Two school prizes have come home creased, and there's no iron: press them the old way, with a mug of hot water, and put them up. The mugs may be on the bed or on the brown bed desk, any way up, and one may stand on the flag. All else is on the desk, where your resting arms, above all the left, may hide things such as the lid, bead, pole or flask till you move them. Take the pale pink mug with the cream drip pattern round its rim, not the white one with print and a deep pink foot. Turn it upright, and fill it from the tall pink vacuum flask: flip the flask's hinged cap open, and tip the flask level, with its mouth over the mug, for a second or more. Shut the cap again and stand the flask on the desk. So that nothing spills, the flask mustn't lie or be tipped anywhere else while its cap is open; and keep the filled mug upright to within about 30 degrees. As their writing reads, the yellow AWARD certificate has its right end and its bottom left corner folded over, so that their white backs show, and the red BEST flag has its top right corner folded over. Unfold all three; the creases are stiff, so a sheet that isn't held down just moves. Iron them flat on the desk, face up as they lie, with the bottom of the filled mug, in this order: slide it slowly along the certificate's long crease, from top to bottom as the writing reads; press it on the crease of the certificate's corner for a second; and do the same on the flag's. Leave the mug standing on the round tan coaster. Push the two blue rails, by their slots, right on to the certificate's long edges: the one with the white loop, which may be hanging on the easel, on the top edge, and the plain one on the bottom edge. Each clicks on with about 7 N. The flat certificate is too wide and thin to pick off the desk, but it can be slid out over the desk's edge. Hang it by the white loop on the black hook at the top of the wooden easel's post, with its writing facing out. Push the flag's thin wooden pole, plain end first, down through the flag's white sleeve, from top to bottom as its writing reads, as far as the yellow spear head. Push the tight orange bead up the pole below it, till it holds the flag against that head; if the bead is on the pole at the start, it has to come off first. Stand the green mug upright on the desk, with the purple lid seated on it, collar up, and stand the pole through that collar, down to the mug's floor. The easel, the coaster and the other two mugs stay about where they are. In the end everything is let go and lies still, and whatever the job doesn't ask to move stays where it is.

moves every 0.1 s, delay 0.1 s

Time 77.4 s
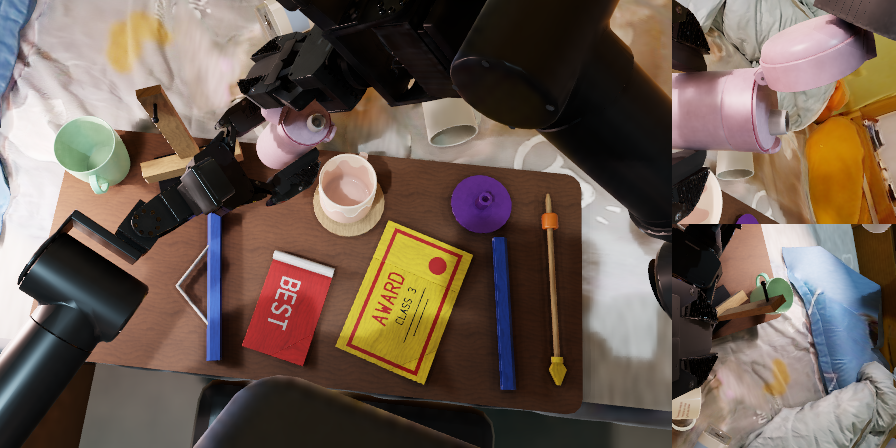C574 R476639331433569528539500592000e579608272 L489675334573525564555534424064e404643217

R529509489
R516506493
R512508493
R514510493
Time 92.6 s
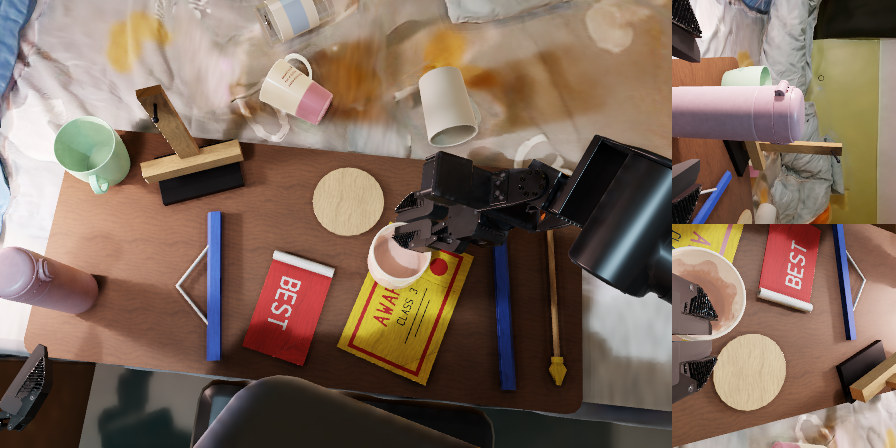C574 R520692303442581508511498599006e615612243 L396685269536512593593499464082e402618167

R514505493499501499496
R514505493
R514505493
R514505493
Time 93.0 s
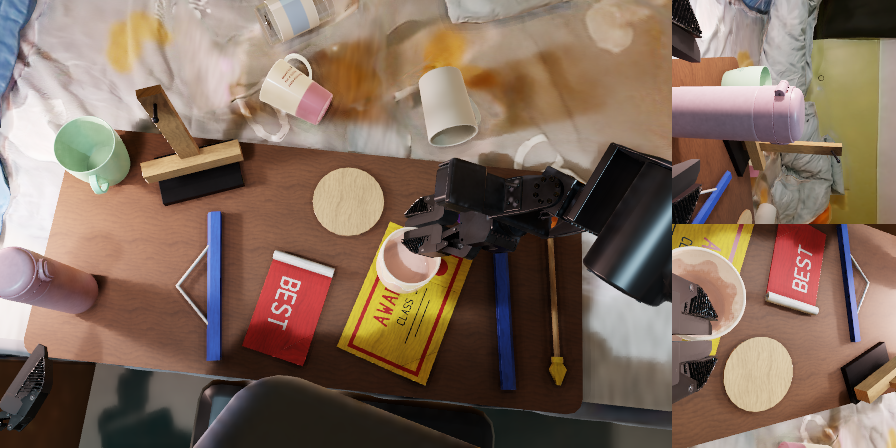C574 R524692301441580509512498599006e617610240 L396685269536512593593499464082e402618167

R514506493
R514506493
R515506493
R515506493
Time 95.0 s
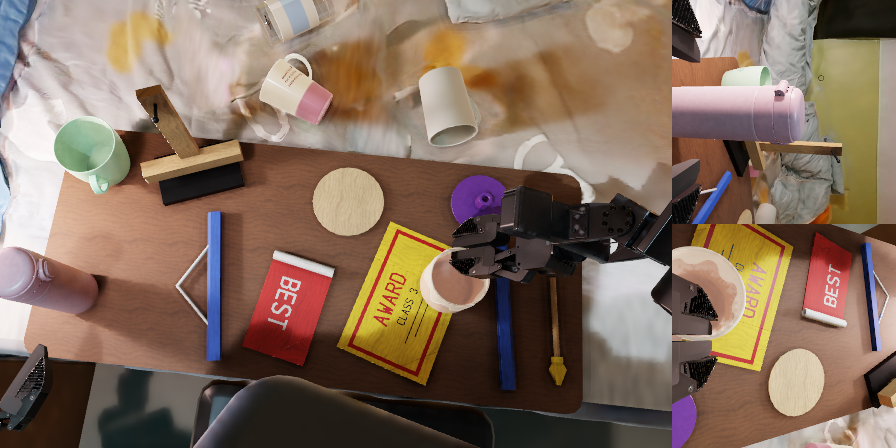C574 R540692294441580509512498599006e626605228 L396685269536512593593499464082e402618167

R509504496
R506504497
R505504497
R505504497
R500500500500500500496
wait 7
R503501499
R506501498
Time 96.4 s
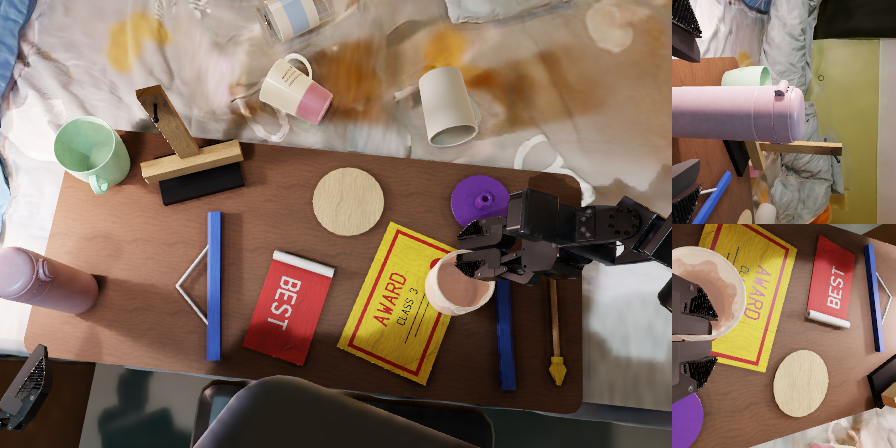C574 R542692293441581509512498599006e626604227 L396685269536512593593499464082e402618167

R508502497
R509502497
R500490488
R491478479
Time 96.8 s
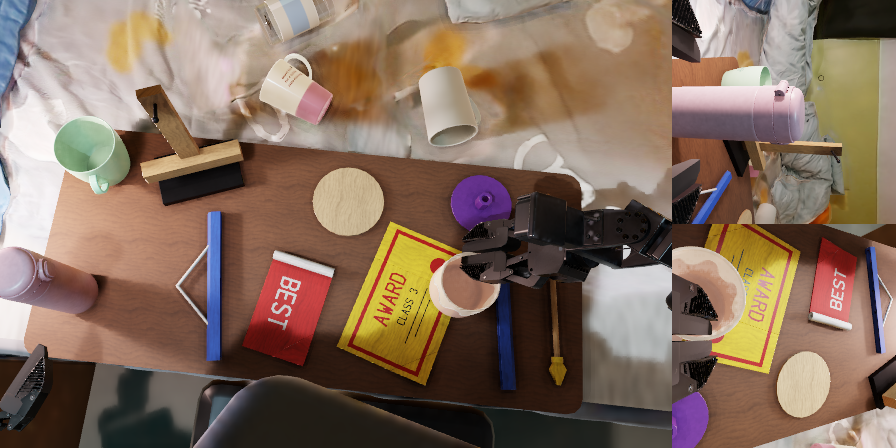C574 R543692292441580509512498599005e627603225 L396685269536512593593499464082e402618167

R480480473500500500496
R477489473
R479495471500500500496
R479497468
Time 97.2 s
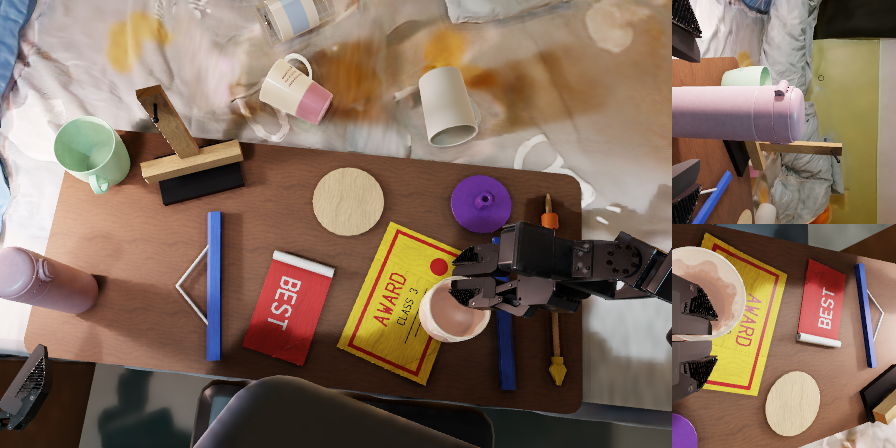C574 R538687283443581509513498599005e629600222 L396685269536512593593499464082e402618167

R480497471500500500496
R482497474499500500496
R486497481
R489502487
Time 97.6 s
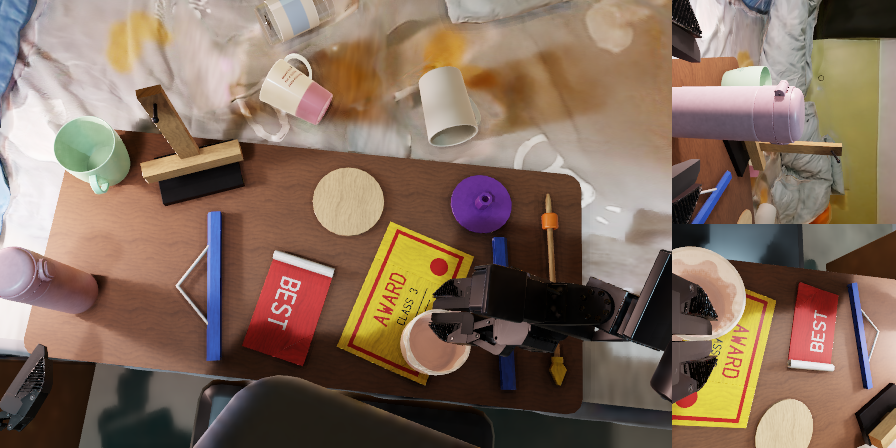C574 R531686272444582509515499599005e629600221 L396685269536512593593499464082e402618167

R492507490
R494508492500500500496
R495507494
R495505495
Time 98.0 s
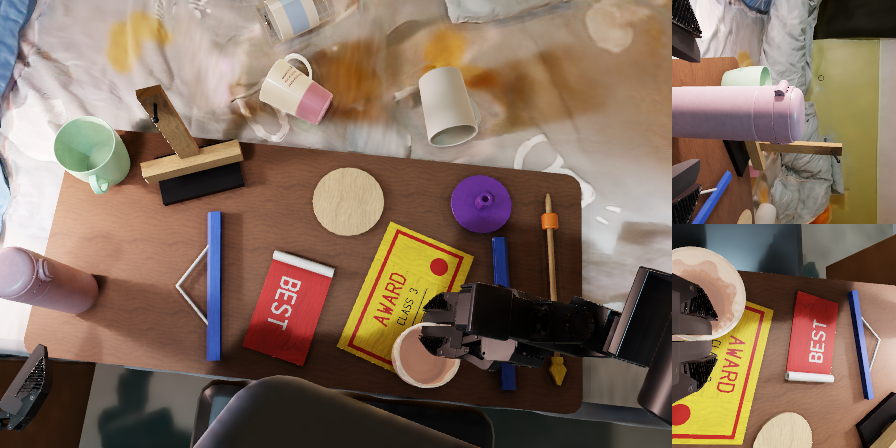C574 R528689268444582509515499599005e628603221 L396685269536512593593499464082e402618167

R496502497
R498503499
R499505500
R499507500e498508497
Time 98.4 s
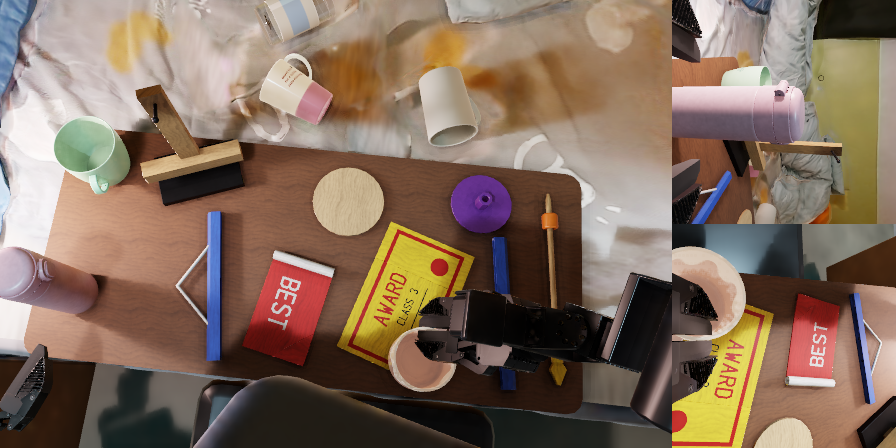C574 R527691267444582509515499599005e628604221 L396685269536512593593499464082e402618167

R498505500e498507498
R499503500
R500503499
R500503499
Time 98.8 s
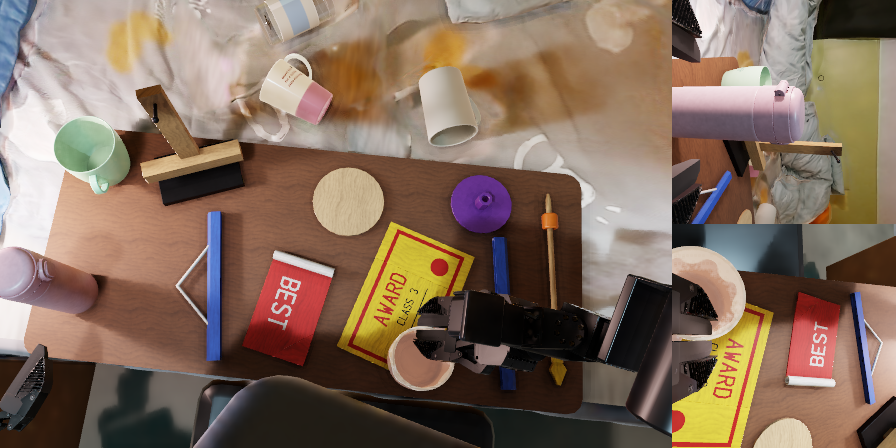C574 R527692267443582509514498599006e627606222 L396685269536512593593499464082e402618167

R500503499
R500503499
R500503499
R500503499
R500503499
R500503499
R500503499
R500503499
R500503499
R501503499
R501503499
R500503499
R501503499
R501503499
R501503499
R488490500
R475478501
R464480502
R461488508
R462495505501498500496
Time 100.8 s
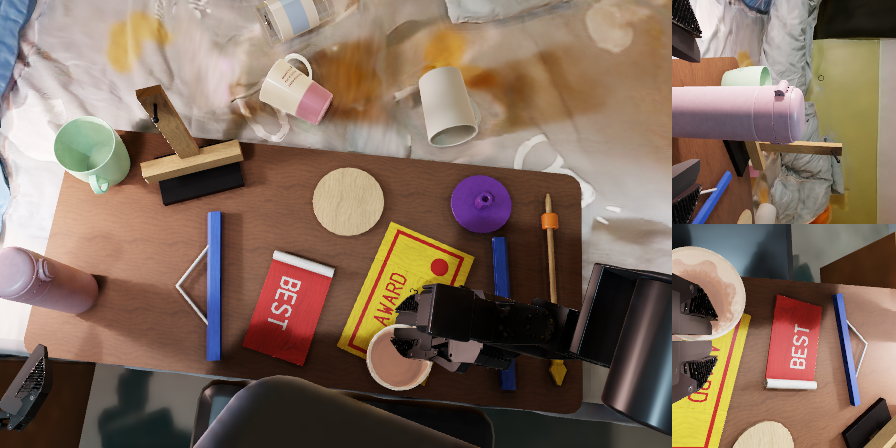C574 R517687267444582509515500599006e623611228 L396685269536512593593499464082e402618167

R477496505
R478497505
R471498506
R461495505
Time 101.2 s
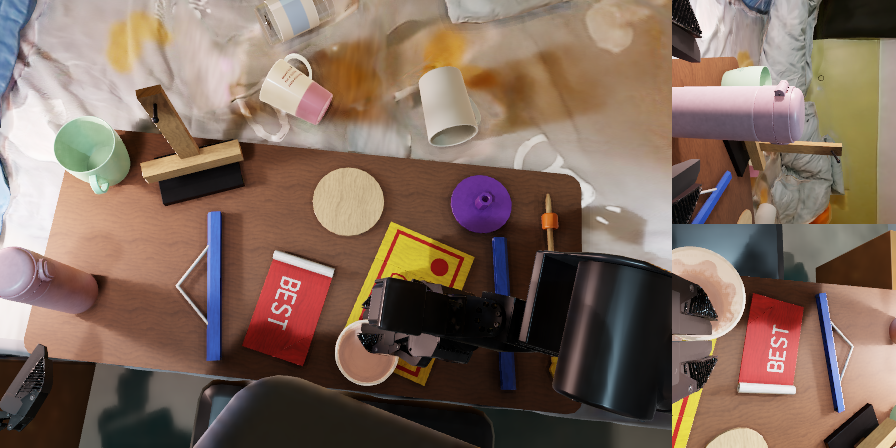C574 R506687269444583508513499599006e614619236 L396685269536512593593499464082e402618167

R477497505
R478498504500499501496
R472499504
R468497503
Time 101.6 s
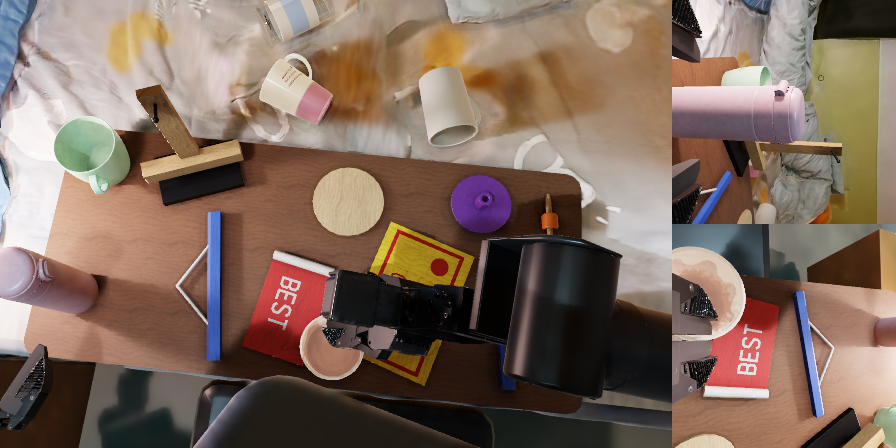C574 R494687270444582508513499599006e604626243 L396685269536512593593499464082e402618167

R477498504
R483503504
R486507502
R489508501
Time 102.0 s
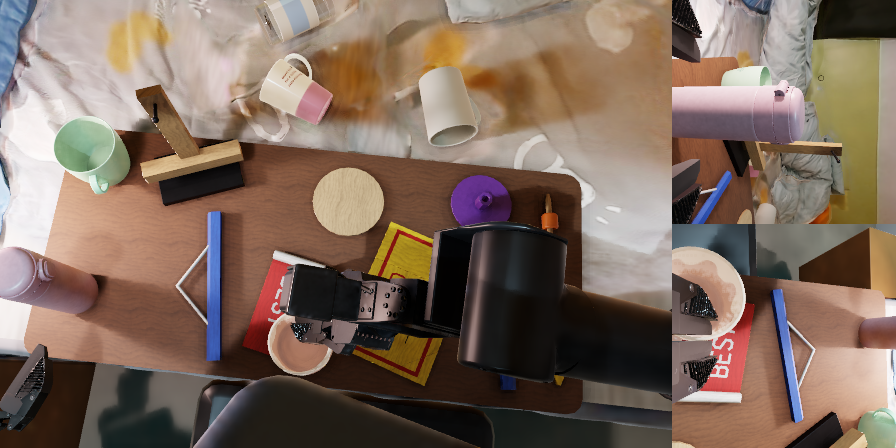C574 R485687272444582508512499599006e594631247 L396685269536512593593499464082e402618167

R491506500
R492504501e496497507
R494502501e498495507
R498502503
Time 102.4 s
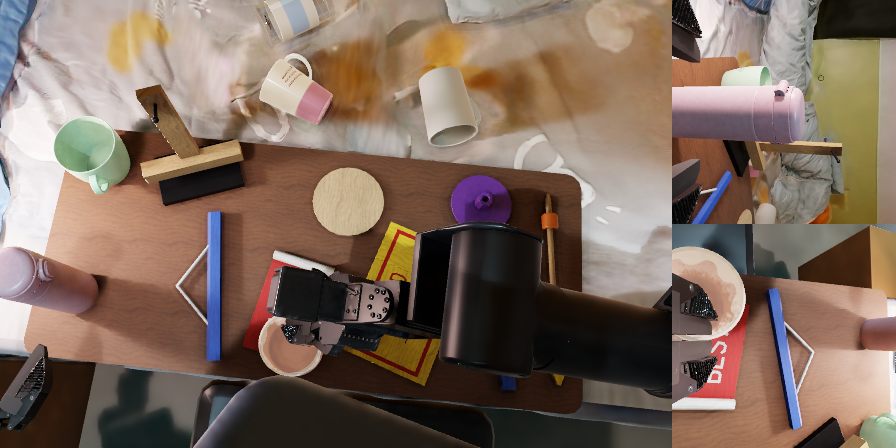C574 R483690271444582507513500599005e592631248 L396685269536512593593499464082e402618167

R499504502
R499506500
R500506501
R501504501
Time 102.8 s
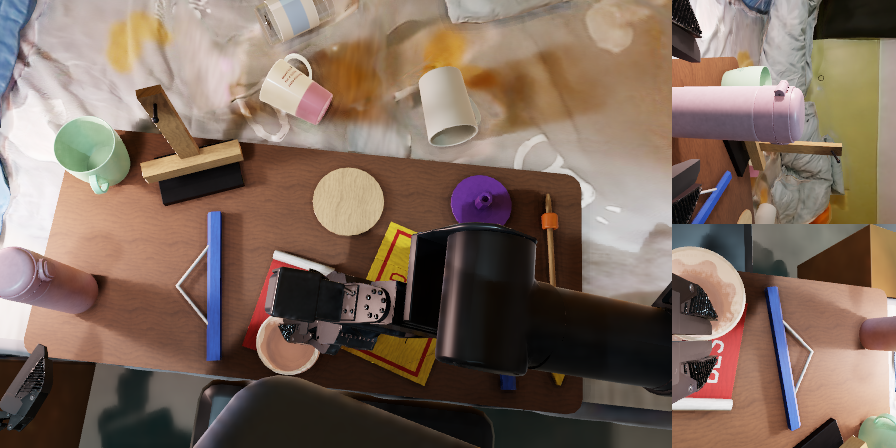C574 R481692272443582508512499599005e592631249 L396685269536512593593499464082e402618167

R502503501
R502503500
R502503500
R502503500
R502503500
R502503500
R502503500
R502503500
R502503500
R502503500
R502503500
R502503500
R502503500
R502503500
R502503500
R502503500
R502503500
R504491506 L511500490499499500500
R506479511 L521500480498498501500
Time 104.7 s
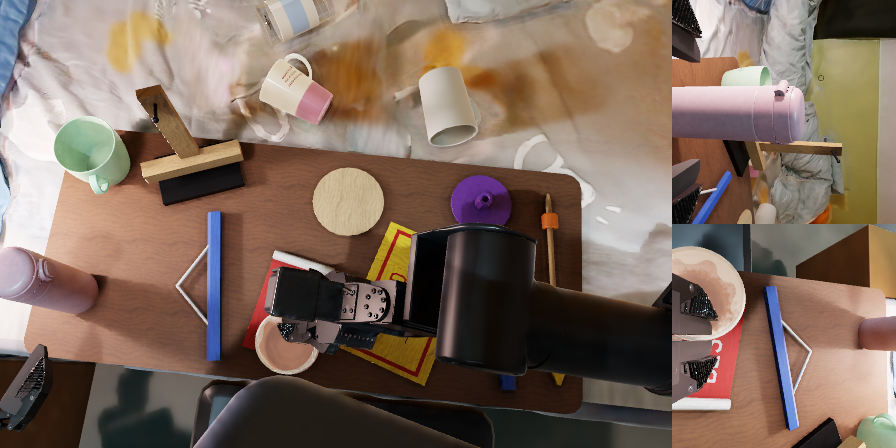C574 R482692272443582507512500599006e592630249 L397685269536512593593499464082e402617166

R505469517 L527501473
R505478526502501501496 L531501483496498500490
R508491534502502501496 L535502493494497501490
R513499538501503500496 L538501496494498501492
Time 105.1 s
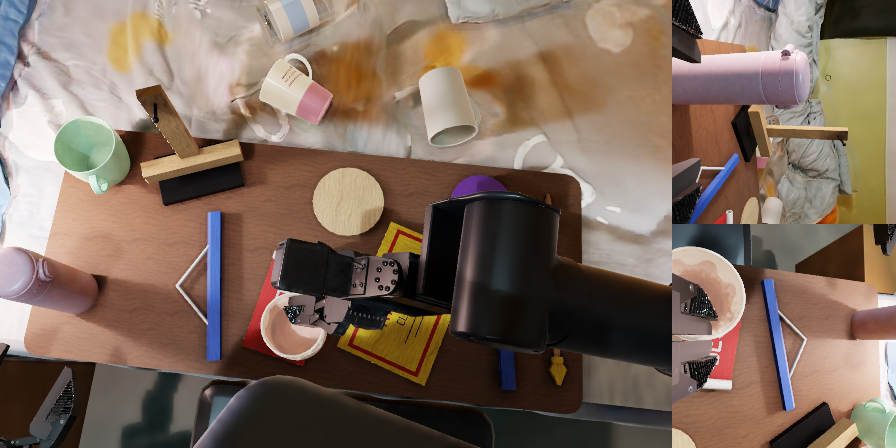C574 R484684279443582508513500599006e593627252 L407685262532516593595500467079e407613159

R509500525 L525501496496498500495
R508499525500502500496 L525501497496498500492
R510499529500502500496 L531502498494497501493
R514499539501503500496 L538501497494497501494
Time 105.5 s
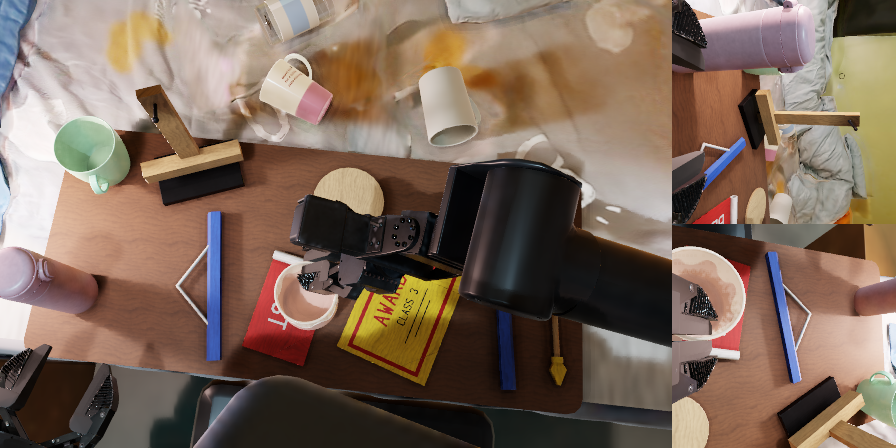C574 R489685289443582509515500599005e596623254 L419686260528523593596499471070e412608154

R508499525 L526500497496498501500
R509499526501502500496 L523503505495497500492e494490499
R510499530501502500496 L526506514492495501493e490492501
R514499539501503500496 L537505516492497500494
